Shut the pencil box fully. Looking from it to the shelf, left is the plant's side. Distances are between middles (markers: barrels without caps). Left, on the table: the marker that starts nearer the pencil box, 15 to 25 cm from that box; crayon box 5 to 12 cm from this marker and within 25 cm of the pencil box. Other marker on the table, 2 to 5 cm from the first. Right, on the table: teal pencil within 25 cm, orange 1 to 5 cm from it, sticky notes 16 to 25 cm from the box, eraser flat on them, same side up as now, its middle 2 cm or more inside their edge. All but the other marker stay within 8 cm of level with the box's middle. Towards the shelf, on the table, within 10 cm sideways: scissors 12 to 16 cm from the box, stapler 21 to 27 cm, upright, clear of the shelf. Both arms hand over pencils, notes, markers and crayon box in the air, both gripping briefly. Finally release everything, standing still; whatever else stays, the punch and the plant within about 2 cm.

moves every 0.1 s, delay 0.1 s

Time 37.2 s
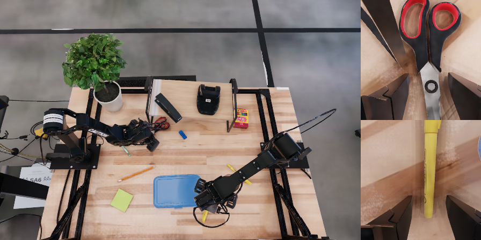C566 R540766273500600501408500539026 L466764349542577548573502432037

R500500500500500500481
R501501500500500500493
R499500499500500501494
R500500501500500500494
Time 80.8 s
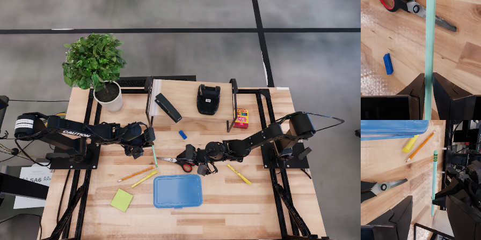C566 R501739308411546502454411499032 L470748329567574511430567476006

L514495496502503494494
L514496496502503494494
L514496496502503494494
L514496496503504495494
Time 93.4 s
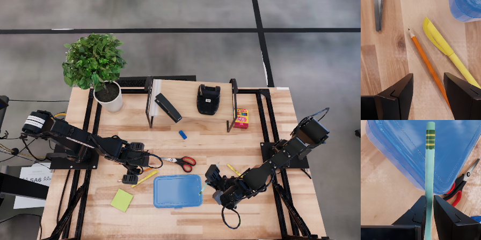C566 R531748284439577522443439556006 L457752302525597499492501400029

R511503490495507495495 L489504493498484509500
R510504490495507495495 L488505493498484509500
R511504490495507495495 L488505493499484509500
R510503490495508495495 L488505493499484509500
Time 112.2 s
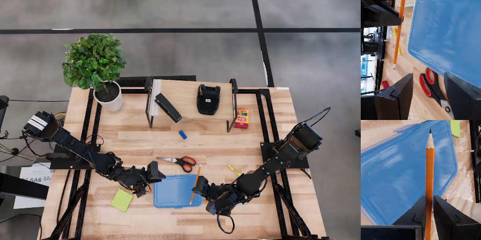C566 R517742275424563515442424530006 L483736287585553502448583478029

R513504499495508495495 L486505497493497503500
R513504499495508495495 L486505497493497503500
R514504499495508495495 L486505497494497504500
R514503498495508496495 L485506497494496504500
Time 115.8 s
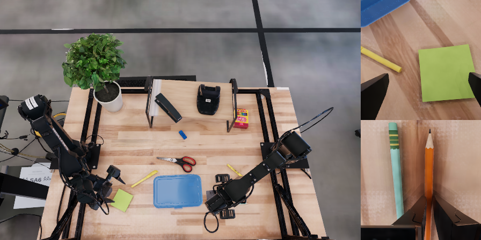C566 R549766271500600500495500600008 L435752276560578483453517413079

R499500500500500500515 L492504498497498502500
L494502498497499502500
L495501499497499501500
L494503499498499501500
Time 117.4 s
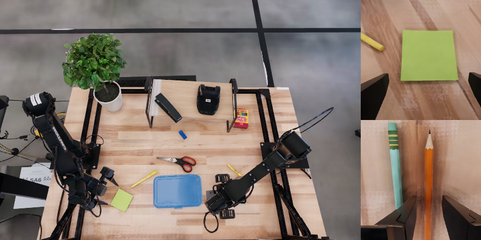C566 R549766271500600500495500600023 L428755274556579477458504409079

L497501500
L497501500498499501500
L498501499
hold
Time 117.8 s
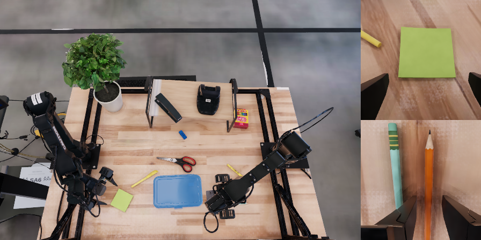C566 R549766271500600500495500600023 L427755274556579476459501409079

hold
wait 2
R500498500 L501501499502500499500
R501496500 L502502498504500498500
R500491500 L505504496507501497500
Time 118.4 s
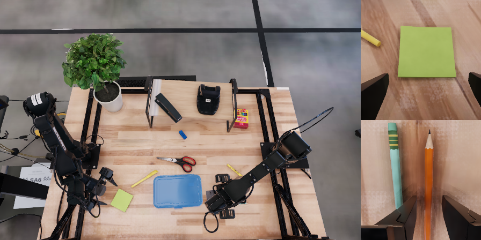C566 R549766271500600500495500600023 L427756274557579478459504409079

R499487501 L507505494509501496500
R497487501501500501500 L508507493508500496500
R495487501501500502500 L508509494506500497500
R491489501500500504500 L508510496503500498500
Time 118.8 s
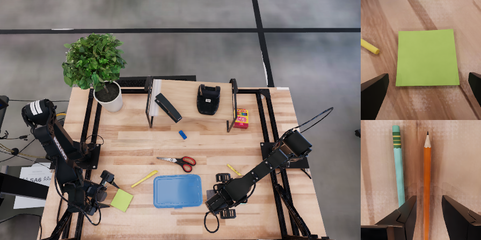C566 R548761271500600500495500600023 L429758271560579486459515410079

R489490502500500505500 L508509497
R488492502500500506500 L506507500499500500500
R487491503500501506500 L504505502498500501500
R487491502499500506500 L503504502498500502500
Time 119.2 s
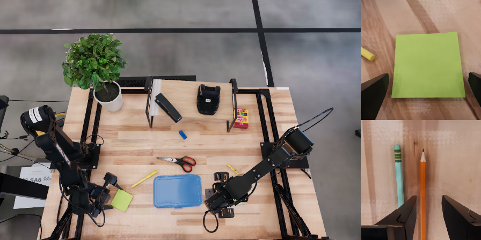C566 R544758272493600501495499600023 L432761271561578486460516410079

R487491502500500506500 L503504503498500501500
R487492502500500506500 L502504502496501502500
R487492503500501506500 L501503501494500503500
R487492503500501506500 L501503500493500503500
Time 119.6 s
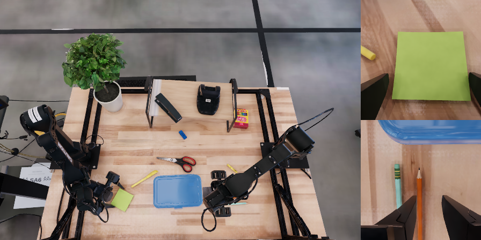C566 R539755273485599500496499600023 L433763272559579482459510409079

R487492503500500506500 L500503500493500503500
R486492502500500506500 L500502501496500502500
R486491502499500506500
R486491503499501506540 L500499500500500500478
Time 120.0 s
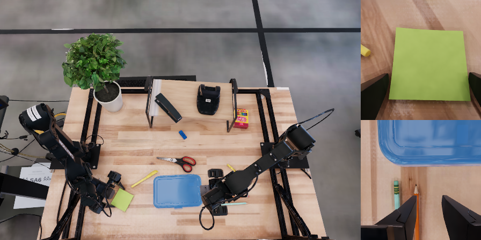C566 R534752274478597500496499600023 L434764272556579477459502409079

R487492503500500506540 L500500500500500500478
R486492502500500507540 L500500500500501500484
R486492503500501507525 L500500500500500500484
R486492503500501506513 L500500500500500500484
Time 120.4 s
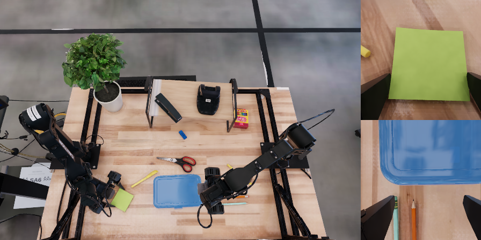C566 R529749274470595500497499600071 L434764272556579476459502409074

R487492503500500506500
R487492502499500506500 L500498500
R486493503500501506500 L500495500
R486493504500501506500 L501492500
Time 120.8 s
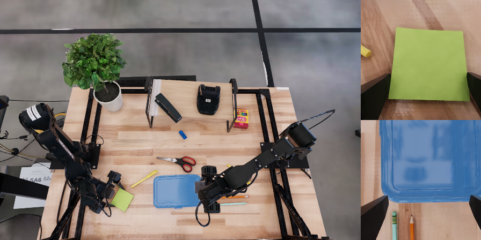C566 R523746275462592500497499600079 L433763272556579476459502409074

R486492503500500507500 L503490500
R487493502500500507500 L507489501500498500490
R487494503500501506500 L510490502500497500490
R486493503500501506500 L510490502500497500490
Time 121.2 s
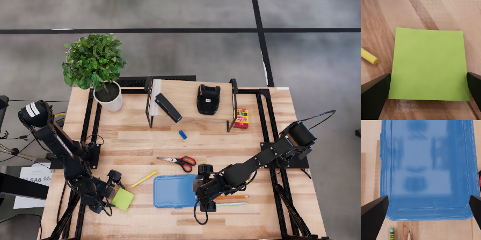C566 R518743276454589500498499600079 L435760272556580477460502408074

R485493504500501506500 L511489502499497500490
R486493503500500507500 L511490502500497500490
R487494503500500507500 L510491502
R487494502500500506500 L510491501500498500490
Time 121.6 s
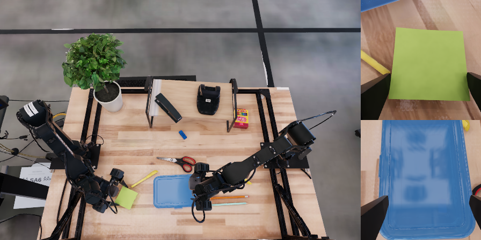C566 R512740278445584500498499600079 L440755273557579480464502407074

R486493502500500506500 L512492502500497500490
R486493503500501507500 L513491502500497500490
R487495503500501506500 L512492502500497500490
R491496503500500504500 L511492501
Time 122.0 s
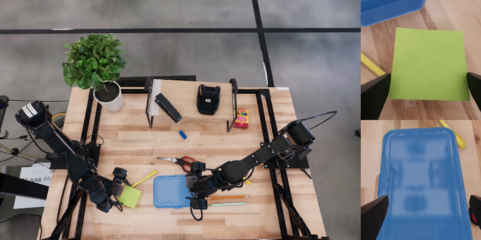C566 R507738279438579500499499600079 L445752274558580482468502405074

R495498501500500503500 L512492502500497500490
R496500501 L512492502500497500490
R498499500 L513494502500497500490
L514495502500497500490
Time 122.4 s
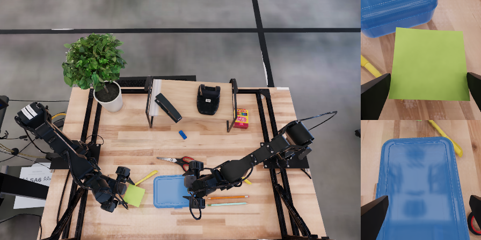C566 R505737279437577500499499600079 L449749274559579484472502404074

L514494503500497500490
L513494502500497500490
L513494502500497500490
L513494502500497500490
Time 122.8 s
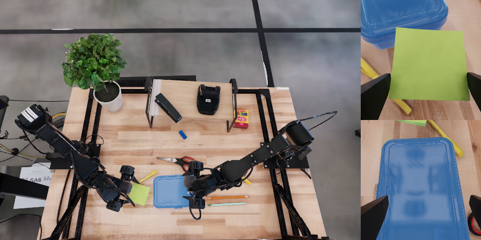C566 R505737279437577500499499600079 L454747275559579486476502403074

L513494502500497500490
L513495502
L513496502500497500490
L514496502500497500490
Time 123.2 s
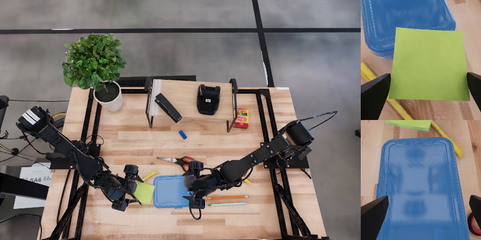C566 R505737279437577500499499600079 L460745276560579489479502402074

L514496502500497500490
L515497502500497500490
L515497502500497500490
L515496502500497500490
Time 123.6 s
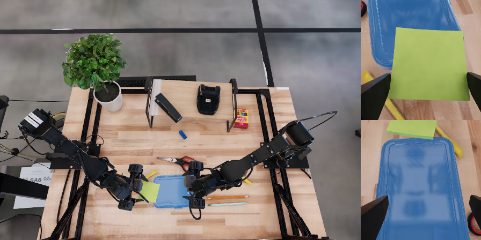C566 R505737279437577500499499600079 L465744277560579491484502401074

L514496502500497500490
L512497502500497500490
L513497501500497500490
L514499502500497500490
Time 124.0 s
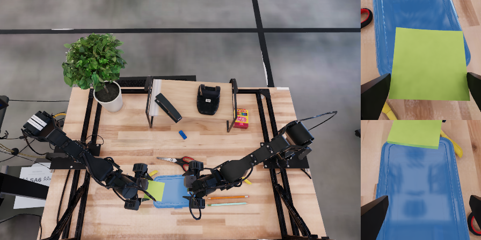C566 R505737279437577500499499600079 L471742278561579494488502401074

L515498502500497500490
L515499503500497500490
L515498502500497500490
L513499502500497500490
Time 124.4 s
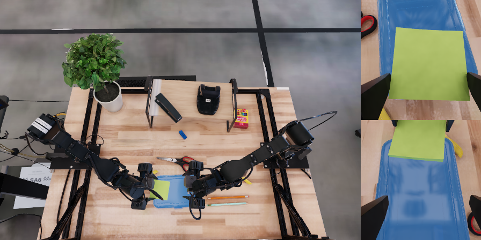C566 R505737279437577500499499600079 L477742278561579497492502400074

L512499502
L511500502500498500490
L510499501
L506499500
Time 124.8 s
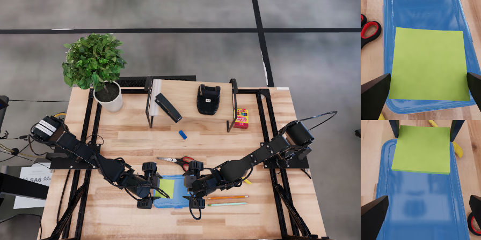C566 R505737279437577500499499600079 L481742279561579498495502400074

L505499501500498500490
L506501501
L507500501
L507499501500498499490
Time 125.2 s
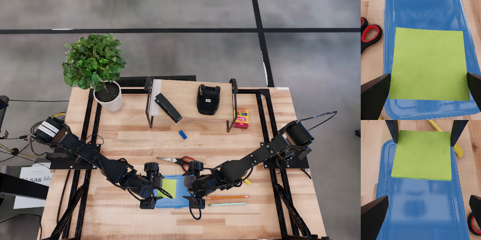C566 R505737279437577500499499600079 L484742279561580500497502400074

L506500501
L505500500
L505500501
L505500500499499500490
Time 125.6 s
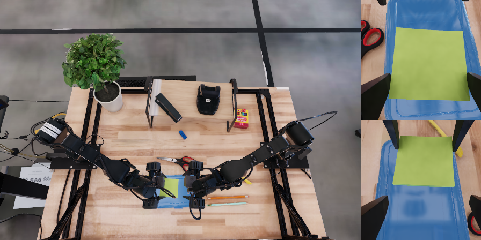C566 R505737279437577500499499600079 L486742280561579501499502400074

L504500500
L504499500
L504500501500499500490
L504501500
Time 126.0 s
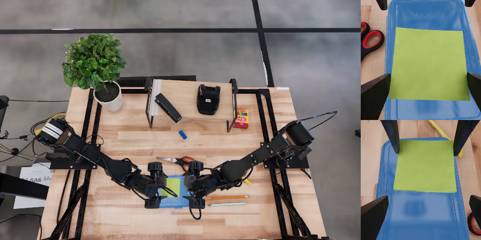C566 R505737279437577500499499600079 L487742280561579501499502400074

L505500500
L504500501500499500490
L503499501
L502500501
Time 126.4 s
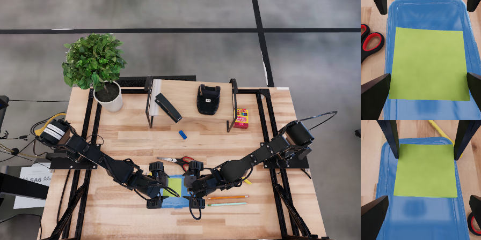C566 R505737279437577500499499600079 L489742280561579501500502400074

L503500501500499500490
L503500500
hold
hold
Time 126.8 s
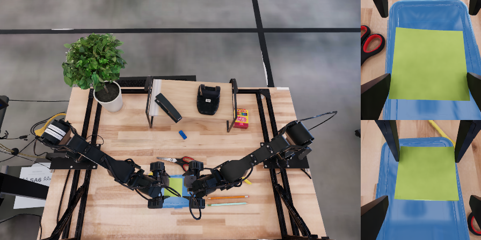C566 R505737279437577500499499600079 L490742280561579502501502400074

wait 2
R498500500
R496502500500501499500
R493506499
R491510499500502498500
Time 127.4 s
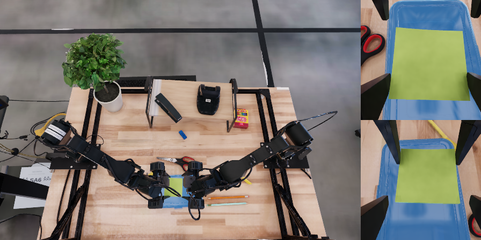C566 R504738279437578501500499600079 L490742280561579502501502400074

R489511500
R492507500
R494507500
R495508500
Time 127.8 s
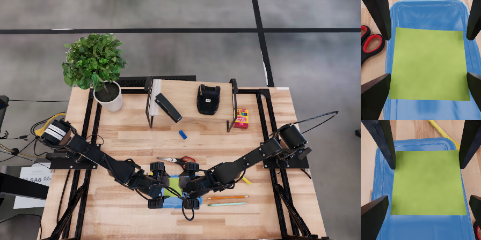C566 R500741279438578502502499600080 L490742280561579502501502400074

R496506500
R497504500
R498502500
hold
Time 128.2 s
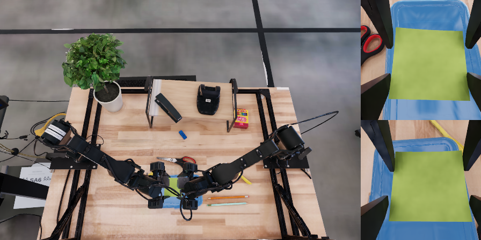C566 R499743279438578502502499600080 L490742280561579502501502400074

R500500500500500500478
R500501500500500500478
R500501500500500500484
R501501500500500499484
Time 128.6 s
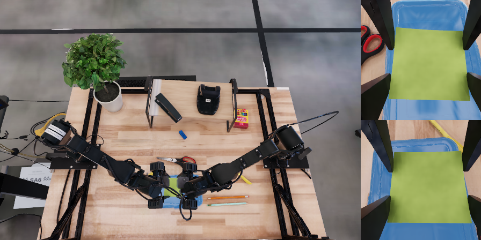C566 R499743279438578502502499600074 L490742280561579502501502400074

R500500500500500500485
hold
hold
hold
hold
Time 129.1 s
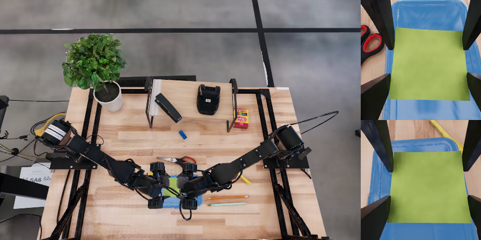C566 R499743279438578502502499600074 L490742280561579502501502400074

L501500501500499500514
L500501500500500500506
L500500500500500500505
hold
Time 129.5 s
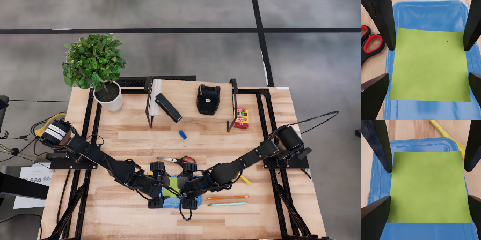C566 R499743279438578502502499600074 L490742280561579502502502400078

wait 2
L499498500
L498496500
R501500501 L495493500
L492490501
R501500501 L492490501
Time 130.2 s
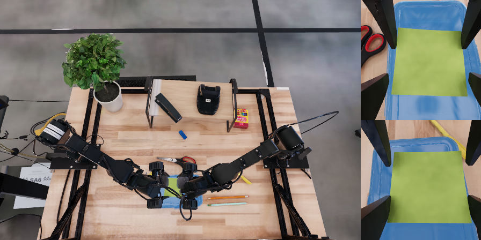C566 R499744279438579502502499600074 L488740280561579502501502400079

R503500500 L494494500
R506500500 L495494500
R509500501 L496495500
R512501501 L497497500
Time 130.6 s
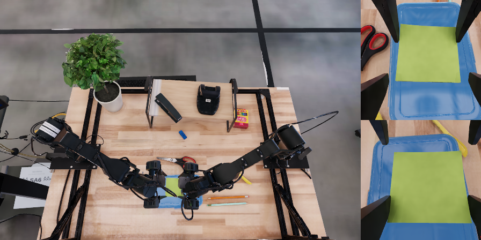C566 R501743279438579502501499600074 L486737280561579502501502400079

R514502502
R515502503
R515501503
R515502503
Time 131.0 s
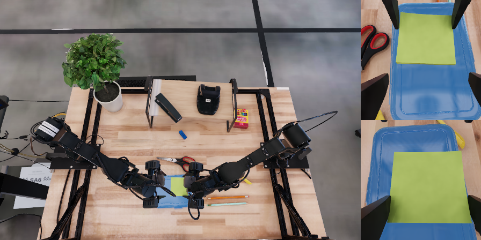C566 R506744280438578502501499600074 L486737280561579502501502400079

R515501502500499500490
R515501503
R515502503
R514502503500499500490
